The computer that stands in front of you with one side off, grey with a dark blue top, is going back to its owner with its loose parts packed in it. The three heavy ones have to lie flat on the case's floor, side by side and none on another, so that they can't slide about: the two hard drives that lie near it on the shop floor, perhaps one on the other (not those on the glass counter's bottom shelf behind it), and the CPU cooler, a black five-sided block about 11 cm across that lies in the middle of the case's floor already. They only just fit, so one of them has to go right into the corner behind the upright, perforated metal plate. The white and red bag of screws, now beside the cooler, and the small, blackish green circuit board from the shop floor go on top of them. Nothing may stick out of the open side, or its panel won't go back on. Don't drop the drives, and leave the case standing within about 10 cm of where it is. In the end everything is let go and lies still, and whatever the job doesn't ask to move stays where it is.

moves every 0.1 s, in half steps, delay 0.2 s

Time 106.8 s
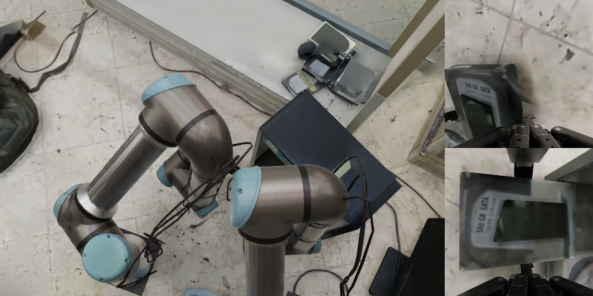C573 R544850314524593527569464563000 L525851336555583489453542578000

R501504518 L513504500
R501502516 L512504499
R498502515 L510504497
R498502513 L510504497
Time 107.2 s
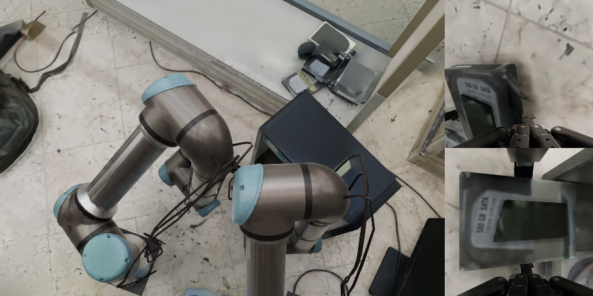C573 R545850315524593527569464563000 L526852337555583489453542578000

R498502513 L509504495
R498502513 L509504495
R498502513 L509504495
R498504513 L509504495
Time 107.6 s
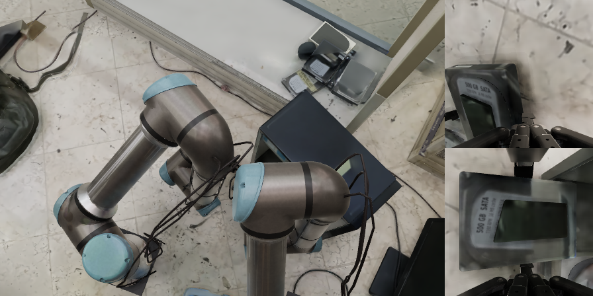C573 R545851315524593527569464563000 L526852338555583489453542578000

R498504513 L509506495
R497504511 L509506495
R497504511 L509506495
R497502511 L509504495
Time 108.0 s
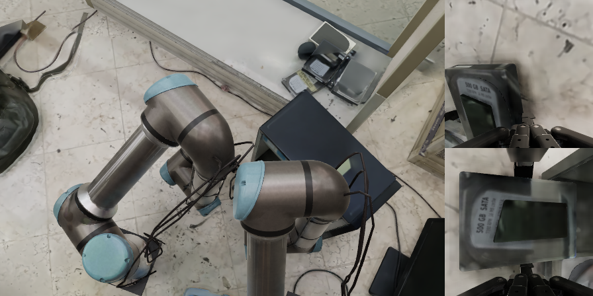C573 R546852315524593527569464563000 L526853338555583489453542578000

R497502511 L509504495
R495502512 L507502496
R495500512 L507502496
R495498512 L507500494
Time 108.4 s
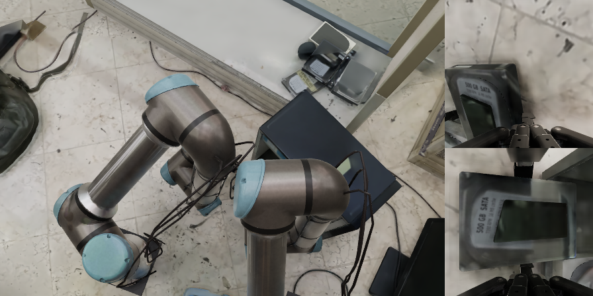C573 R546853315524593527569464563000 L527854338555583489453542578000

R495498512 L507498494
R495496510 L507498494
R495496510 L507498494
R495496510 L507498494
R495496510 L507498494
R495496510 L507498494
R495496510 L507498494
R495496510 L507498494
R495496510 L507498494
R495496510 L507498494
R495496510 L507496494
R500498500 L498498501
R508500491 L490500509
R509500489 L491500511
R501500481498490501500 L481492514
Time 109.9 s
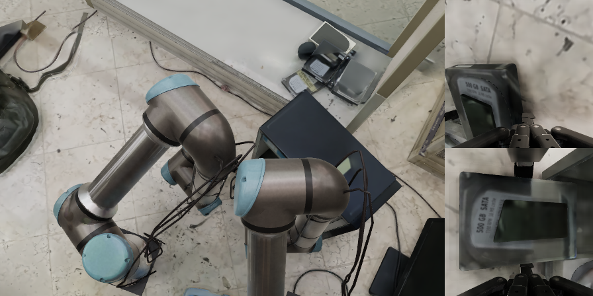C573 R546853316524593527569464562000 L527855338555583489453542578000

R490502472493482498500 L475486516
R478500469489474497500 L470478513
R471500467487468498500 L468474512502500499500
R465498467485464498500 L465472510
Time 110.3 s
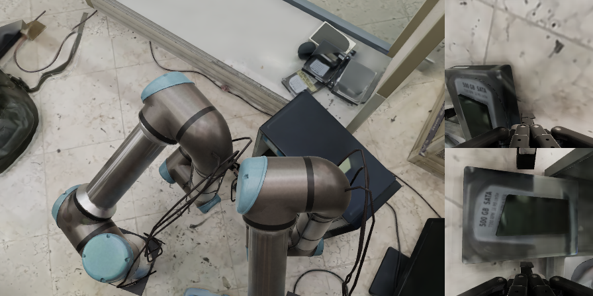C573 R546854313523593527567465566000 L524854340555582488454542578000

R466498468485462498500 L464472511
R463498467483462499500 L462472511503500503514
R463498467483462499500 L462472513504500505505
R463496467483462499500 L462472513502498506505
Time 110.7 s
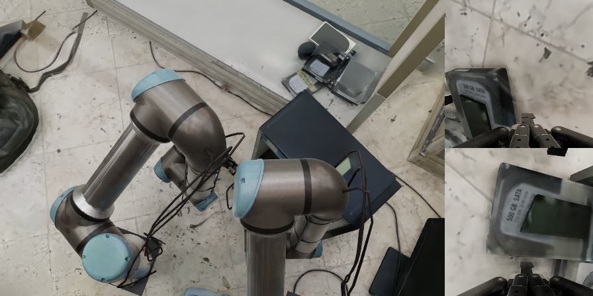C573 R542854309520595524556469577000 L520851341555583489453542578000

R463496467483462499500 L460474514502498508511
R463496467483462499500 L460476514503498510500
R463498467484462501500 L458478514503498510500
R463498467483460499500 L458478514503498512514
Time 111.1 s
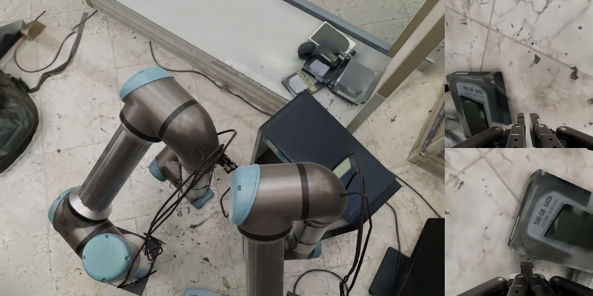C573 R538854305517596520542475587000 L515848343553584490452540578005

R463498467483460499500 L456480515504496513511
R464498469485462498500 L458480514504496513508
R465498475485458498500 L461482516506496515514
R465498479487456498500 L463484515506498515510
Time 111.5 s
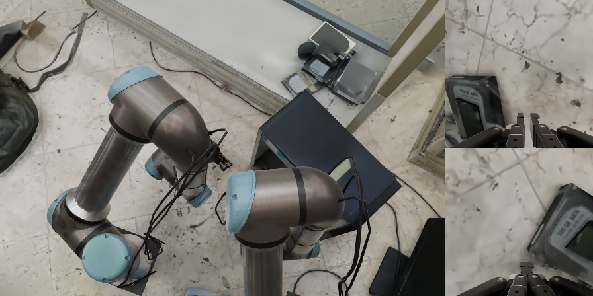C573 R534854301515598515528481594000 L510846344548587491449536578015

R466498489487450498514 L463484515506498515512
R466498500488444495505 L463484515505498515512
R467498510490442495509 L462486513505496515514
R472498517492442494509 L462486513505496515511
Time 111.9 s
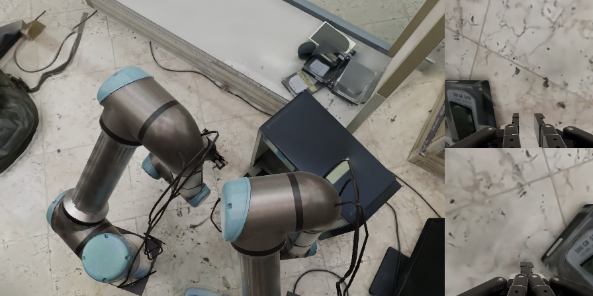C573 R530854299513598512509487599000 L505844346543590494446531578025

R473498521492442494500 L462486513505496515513
R473498523492442494506 L462486513505496515510
R480498518494456495505 L472488510503498512508
R480498518494458495508 L474488510503498510511
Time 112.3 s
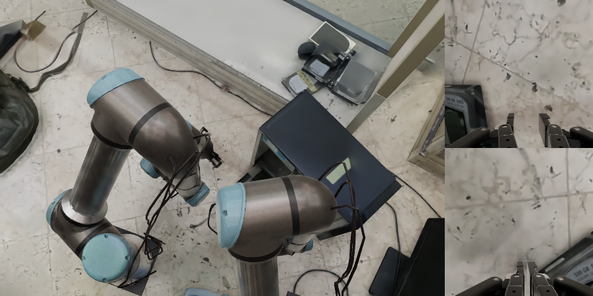C573 R526854301513599511485491598009 L501842348537593496443526578036

R482498518496460495508 L476488509503498510508
R484498517497466497505 L478490509502498508505
R484498517497466497511 L478490509505498509512
R485498519497466497508 L478490509505498509509
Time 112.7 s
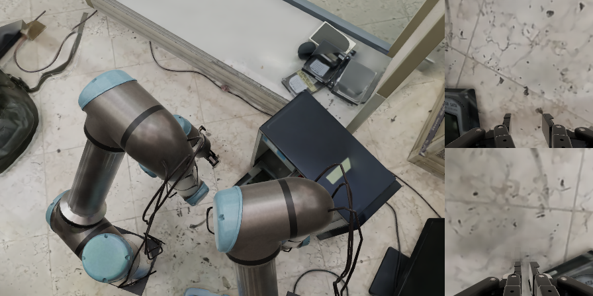C573 R524854303513599511467494594016 L498841349533594498441522577044

R487498519497466497507 L479492508505498509506
R487498519497468497507 L479492508502498508507
R489498514497474497500 L485492506502498506500
R489500514497478497518 L487494506502498506508
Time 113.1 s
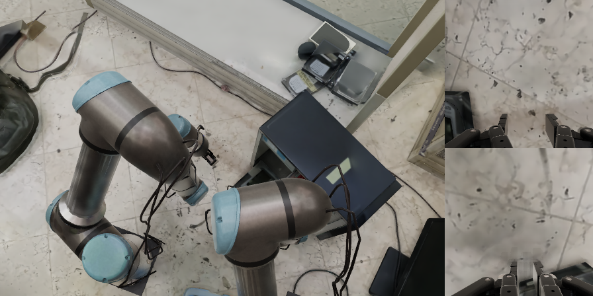C573 R522854304513599511455496589024 L495840350529596500439519577054

R492500515498482499518 L487494506502498506508
R492500515498484499518 L487494506502498506508
R494500514499484498518 L487494506502498506508
R493500512499486498507 L489494505
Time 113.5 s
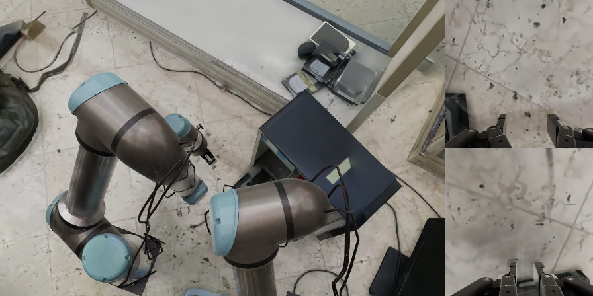C573 R521854306513599511447497585035 L493840350527596500438517577057

R493500512499486498500 L489494505
R495500510499488498500 L491494505501500504500
R495500510498488499500 L491494505
R496500507498490501500 L492494502
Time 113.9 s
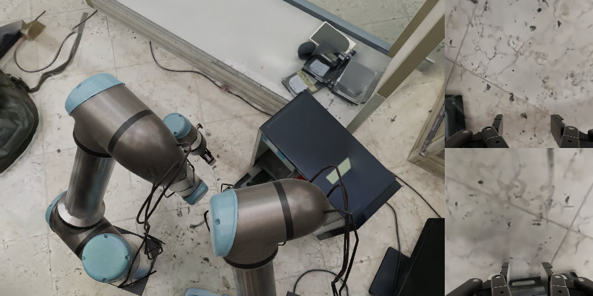C573 R521854308513598512442498581042 L492839351525597501438515577061

R496502507498490501500 L493494504501500504500
R497500505500492500500 L495496504
R498500507500492500510 L494496502
R498500507500494500510 L495496504
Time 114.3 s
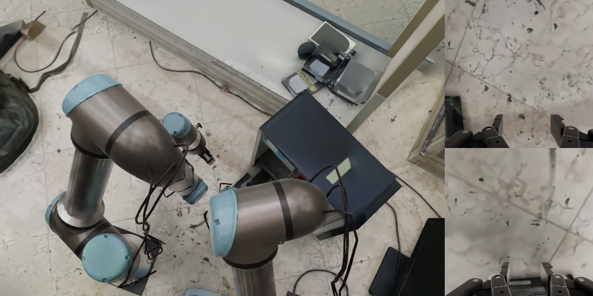C573 R520854309513599512439499579042 L491839351524597501438514577061

R496502507500492500510 L495496504502500501500
R496502507500492500510 L495496504503498503500
R496502507498492499500 L492496502
R496502507498492499500 L492496502
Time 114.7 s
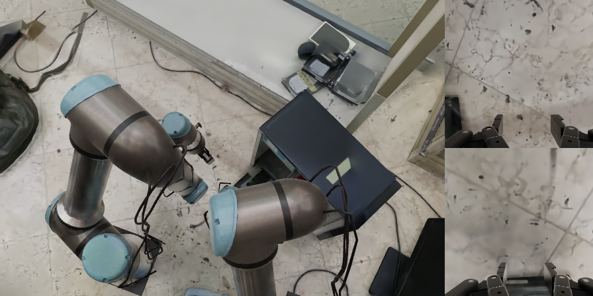C573 R520854309513598512436499577052 L490839352523597502437513577061

R496502507498492499500 L494496502
R497500505 L496496501
R499500504 L498496501
hold
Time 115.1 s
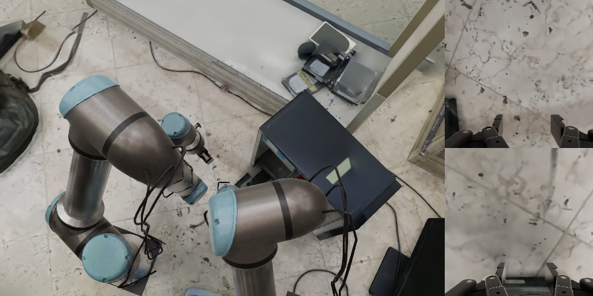C573 R519855310513599511434500575052 L489838352522598503437512576061

hold
hold
hold
hold
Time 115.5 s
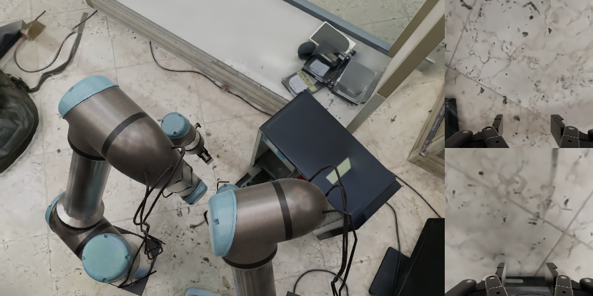C573 R519855311513599511433500574052 L489838352522598503437512576061

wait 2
R509500508503500497500 L497500503501500502507
R517500516508500493500 L493498504501500504507
R526500524511500488500 L491496505501500504507
R533500528513500486500 L489494505501500504507
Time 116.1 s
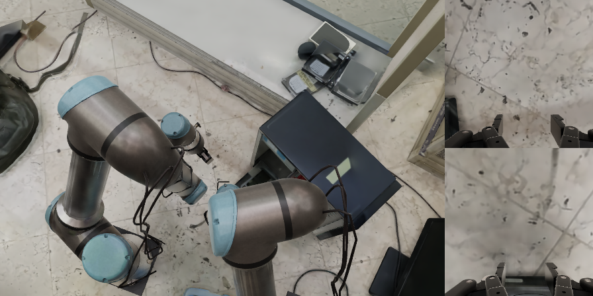C573 R520854311513598512433500574052 L488838352521598503436512576061

R536500531514500485500 L490494507
R537500533514500485500 L488494508
R531500528511500486500 L490494507
R531500528513500486500 L490494507501500502500
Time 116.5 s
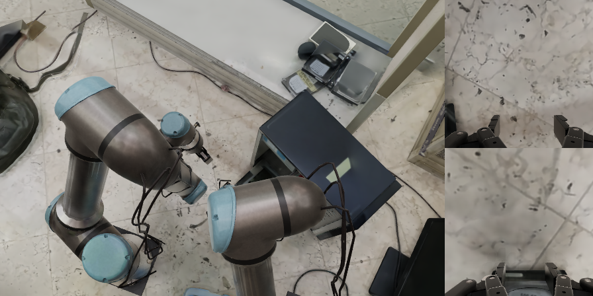C573 R524854314519597517433500574052 L487837353520598503436510576069

R534500530512500484500 L490494507
R534500532516500483500 L489494505501500504500
R537500533516500483500 L489494505
R537500533518500482500 L489494505
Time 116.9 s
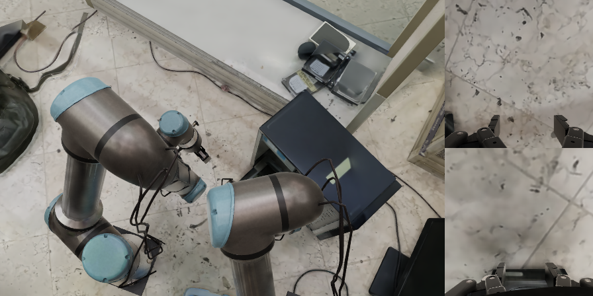C573 R528854318525594522433500574052 L486837353519598503436510576069

R537498533516500483500 L490494507501498504507
R537498533514500483500 L488494508501498504507
R537498533513500486500 L488494508501498504507
R537496533513500486500 L488492508501500504507
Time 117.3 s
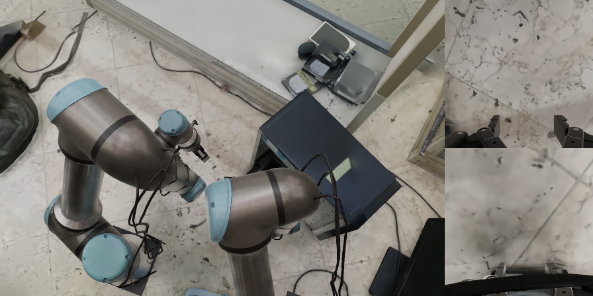C573 R532854322531591529433500574052 L484836354517598504436509576069

R539496534513500486500 L488492508
R539496534513500486500 L488492508
R539496534511500486500 L488494508501500502500
R536498531511500488500 L490494507
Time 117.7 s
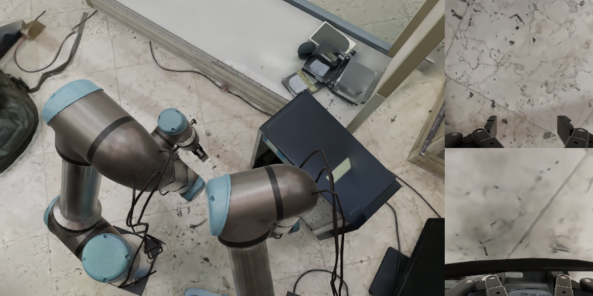C573 R537854326537587533433500574052 L483835355516599504435507576075

R534498530508500491500 L489494505
R531498526507500494500 L491494505501498504500
R525498522 L493496504
R520498519 L495496504
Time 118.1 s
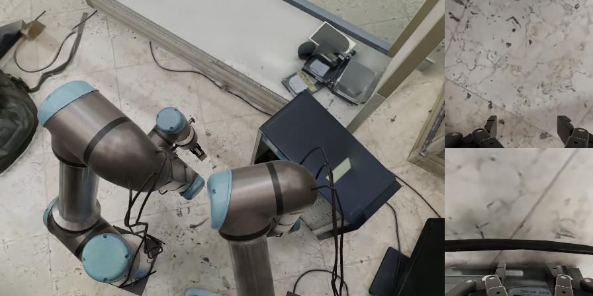C573 R541854330540584537433500574052 L481834355515599504435507576075

R517500516 L495498504
R515500514 L497498503
R512500511 L499498502
R511500509 L499498502
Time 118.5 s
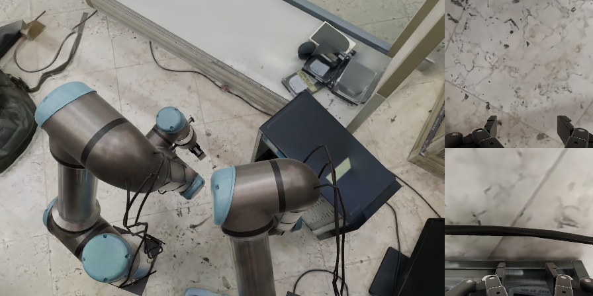C573 R543853332541583537433500574052 L480834356514599505435506575075

R506500507
R505500503
R496494495 L497498503
R488486487 L493496504
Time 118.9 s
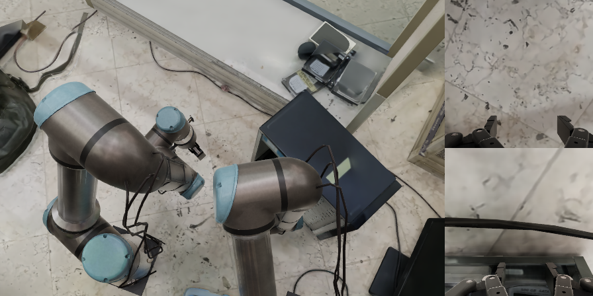C573 R545853333541583538433500574052 L480834356514599505435506575075

R482478482 L491496505501500502500
R483470478499500498505 L489494505501500504505
R486464475501500498505 L489494505501500504505
R491466476501500498505 L489494505501500504505
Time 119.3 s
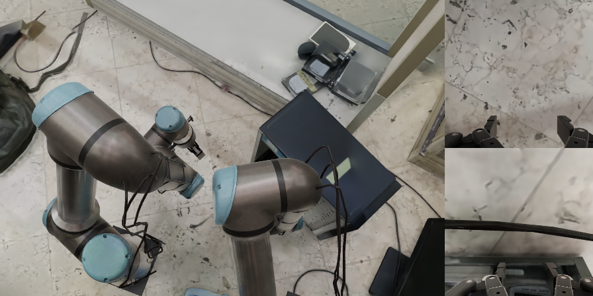C573 R543852332541583537433500574052 L479833356514599505435505575075

R495462476501500498523 L489494505501500504509
R499462475501500498519 L489494505501500502506
R503460474501500498518 L489494505
R505458474502502499518 L487494506501500502500
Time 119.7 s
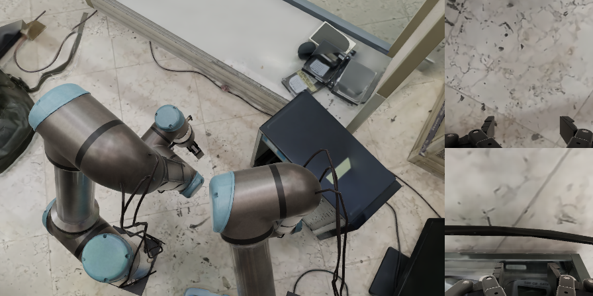C573 R542848329542583538433500574057 L478832357512599505434504575080

R505458474504502499507 L487494506
R505458475 L487494506501498504500
R504460478 L489494505
R504462480503500497500 L489494505
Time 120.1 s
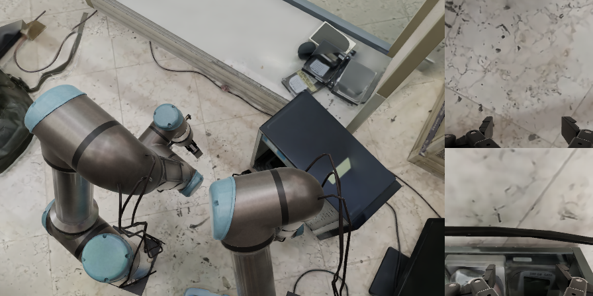C573 R543843325543582538433500575074 L476832358511599506434503575084

R503466482 L490496503
R503470482501500498513 L490496503
R504472484501500498513 L492496502501500502500
R504476484501500498513 L492496502
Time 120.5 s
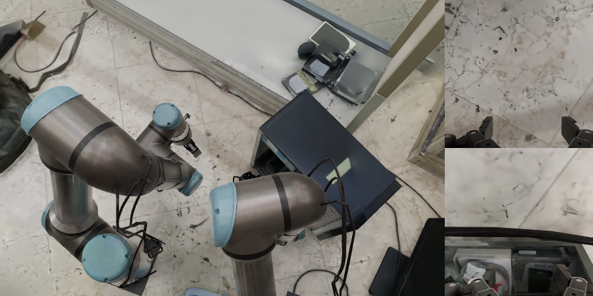C573 R544839323543581539433500575074 L475831358510599506434502575084

R502478487502500499513 L494496502
R502480487 L494498502
R501480489 L495498504
R502482491 L495498504
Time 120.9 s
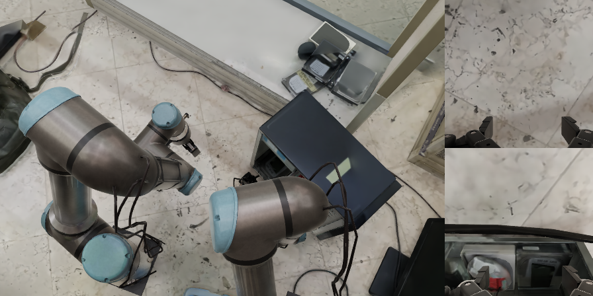C573 R544836321544581539433500575087 L474831359509599506434502575084

R502482491 L497498503501500502500
R502484491 L496498501
R502486491
R500488494 L498498501
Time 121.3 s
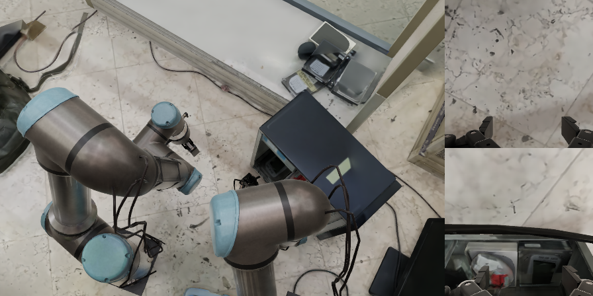C573 R544834320544581539433500575087 L473830359509599506434501575084

R500490494
R501490496501500498500 L498500501
R501492496
R501492496 L498500501
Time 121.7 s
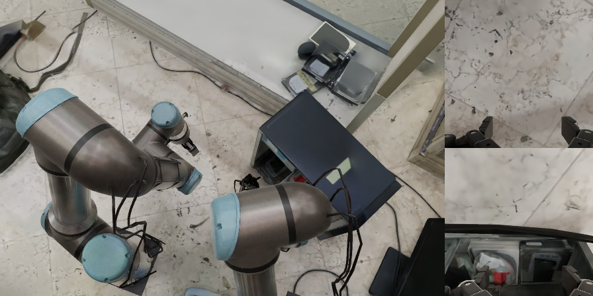C573 R544833319544581539433500575087 L473830359509599506434501575084

R501492496
R501490496 L498498501
R501490496 L496498501
R501490496
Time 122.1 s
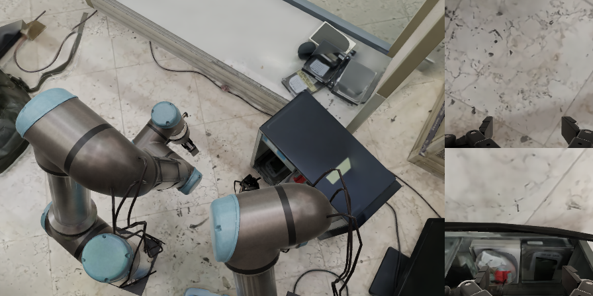C573 R545832319545580540433500575087 L473830359508599506434501575084

R501490496 L496498501501498502500
R501490496
R499492496
R499494498
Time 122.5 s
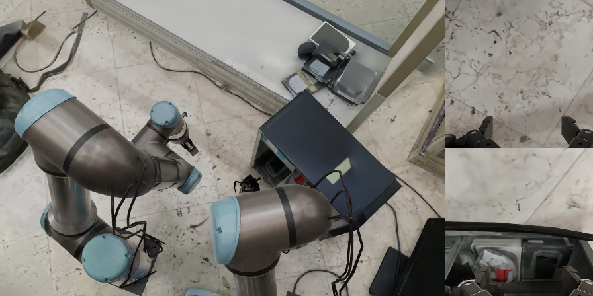C573 R545831318545580540433500575087 L472830359508599507434501575084

R499496498
hold
hold
hold
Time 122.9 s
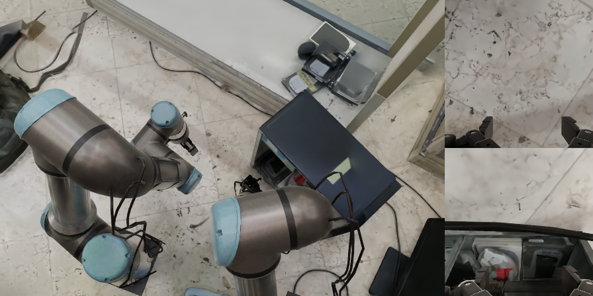C573 R545831318545580540433500575087 L472830360508599507433500574084

hold
hold
hold
hold
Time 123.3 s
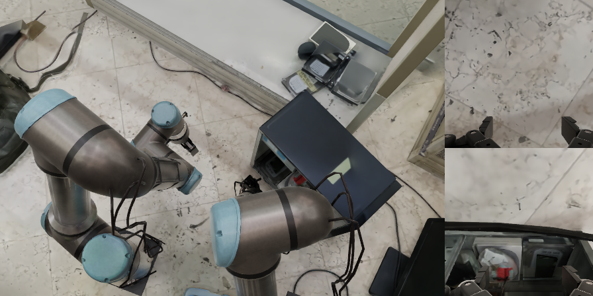C573 R545831318545580540433500575087 L472830359508599507433500574084

hold
hold
hold
hold
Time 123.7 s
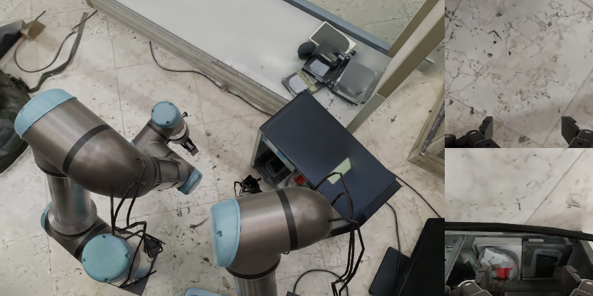C573 R545831318545580540433500575087 L472830359508599507433500574084

hold
hold
hold
hold
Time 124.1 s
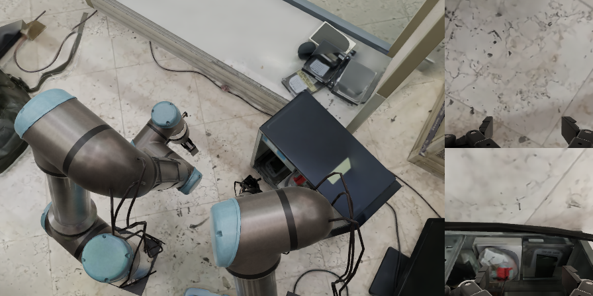C573 R545831318545580540433500575087 L472830359508599507433500575084

done
